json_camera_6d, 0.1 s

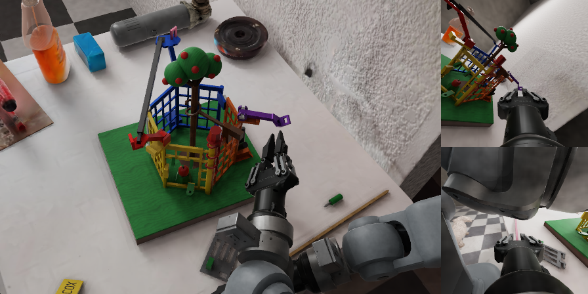R -16 276 792, -91 37 19, -22 -82 53, 23. L 100 -19 818, 15 -78 61, 73 -32 -60, 16. Camera 845, 8 -58 -81
{"right": {"position": [-0.016, 0.276, 0.792], "rotation": [-0.351, -0.444, -0.824, -0.218, -0.817, 0.533], "gripper": 0.023}, "left": {"position": [0.100, -0.019, 0.818], "rotation": [-0.662, -0.537, -0.524, 0.735, -0.323, -0.597], "gripper": 0.016}}

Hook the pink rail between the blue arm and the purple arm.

{"right": {"position": [-0.035, 0.284, 0.795], "rotation": [-0.349, -0.442, -0.826, -0.225, -0.816, 0.532], "gripper": 0.024}, "left": {"position": [0.101, -0.019, 0.818], "rotation": [-0.662, -0.537, -0.524, 0.734, -0.323, -0.597], "gripper": 0.017}}
